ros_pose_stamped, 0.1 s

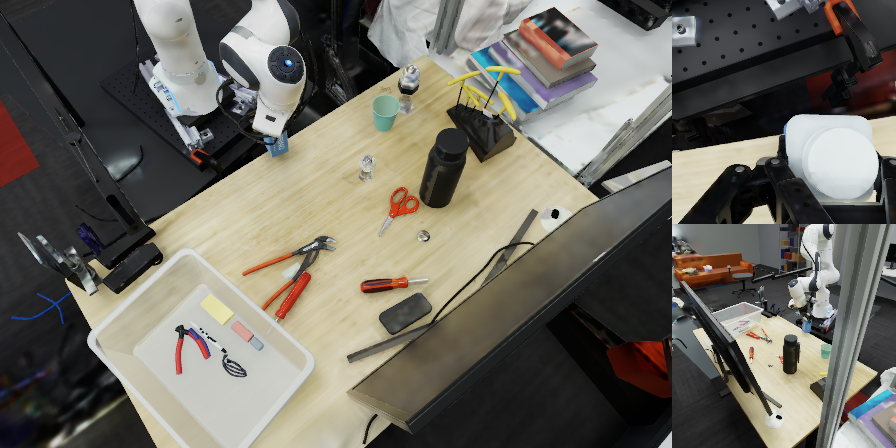R 265 44 118, -40 13 -91, 33 94 -1, 52. Camera 900 -415 1029, -31 34 -89, 75 67 0
pose: {position: {x: 0.2653, y: 0.0443, z: 0.1175}, orientation: {x: -0.164, y: -0.962, z: -0.031, w: 0.215}}
gripper: {position: 0.0520}

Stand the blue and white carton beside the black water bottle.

pose: {position: {x: 0.2681, y: 0.0459, z: 0.1392}, orientation: {x: -0.174, y: -0.959, z: -0.042, w: 0.219}}
gripper: {position: 0.0127}
